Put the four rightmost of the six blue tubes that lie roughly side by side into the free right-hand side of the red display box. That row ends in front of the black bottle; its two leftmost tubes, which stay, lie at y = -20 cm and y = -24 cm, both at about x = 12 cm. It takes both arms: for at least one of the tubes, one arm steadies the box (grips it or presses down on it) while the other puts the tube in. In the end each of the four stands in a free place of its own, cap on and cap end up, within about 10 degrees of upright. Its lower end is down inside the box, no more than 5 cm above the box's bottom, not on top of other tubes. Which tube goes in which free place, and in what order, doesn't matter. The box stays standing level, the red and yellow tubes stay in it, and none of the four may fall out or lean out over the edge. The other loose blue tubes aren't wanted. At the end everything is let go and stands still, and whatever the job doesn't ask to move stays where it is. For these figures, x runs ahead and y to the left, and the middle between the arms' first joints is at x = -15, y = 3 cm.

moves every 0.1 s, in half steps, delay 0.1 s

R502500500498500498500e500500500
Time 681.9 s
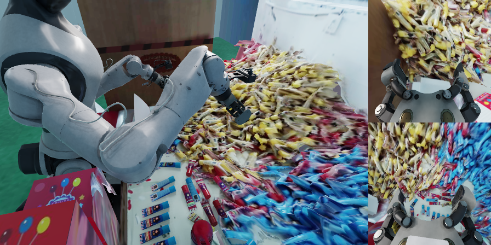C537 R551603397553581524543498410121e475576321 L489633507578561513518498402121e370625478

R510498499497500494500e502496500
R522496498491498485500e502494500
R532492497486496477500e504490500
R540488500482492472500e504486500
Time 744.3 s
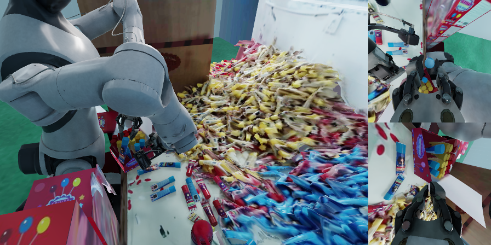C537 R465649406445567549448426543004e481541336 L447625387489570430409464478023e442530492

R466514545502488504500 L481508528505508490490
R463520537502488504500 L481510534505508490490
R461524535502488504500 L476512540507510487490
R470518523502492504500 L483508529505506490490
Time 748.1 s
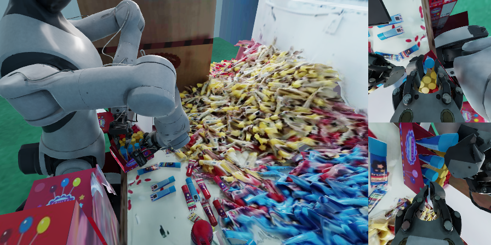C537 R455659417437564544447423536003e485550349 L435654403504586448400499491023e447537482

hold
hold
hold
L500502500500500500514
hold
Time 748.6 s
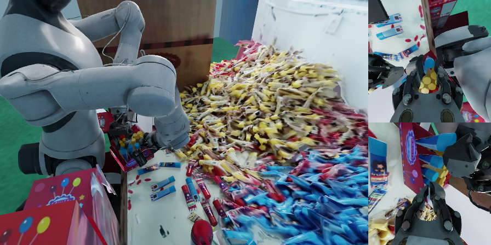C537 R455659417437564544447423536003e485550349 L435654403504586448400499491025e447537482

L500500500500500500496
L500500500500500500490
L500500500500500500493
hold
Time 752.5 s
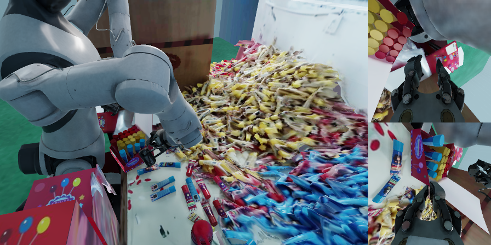C537 R465649408438565544446424536003e483543341 L412635446458590492409458508032e431510491

R502498500 L498498504
hold
hold
hold
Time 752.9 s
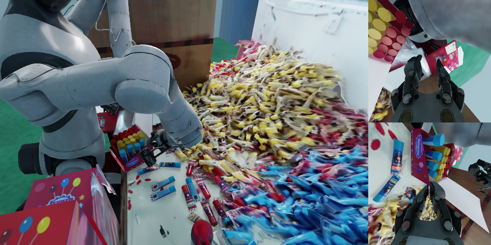C537 R466649408438565544446424536003e483543341 L411635446458590492409458508032e431509491

hold
hold
hold
hold
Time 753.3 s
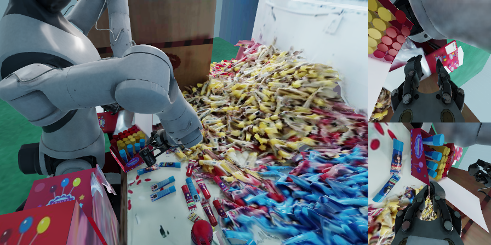C537 R466649408438565544446424536003e483543341 L411634447458590492409458508032e430509492

hold
hold
hold
hold
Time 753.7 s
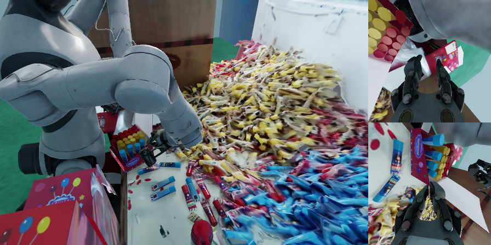C537 R466649408438565544446424536003e483543341 L411634447458590492409458508032e430509492

hold
hold
hold
hold
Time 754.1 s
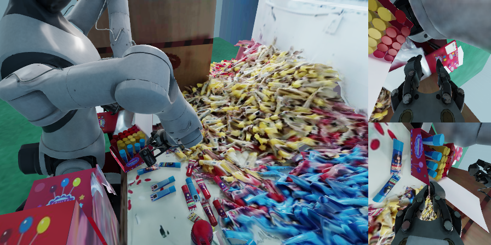C537 R466649408438565544446424536003e483543341 L411634447458590492409458508032e430509492

done
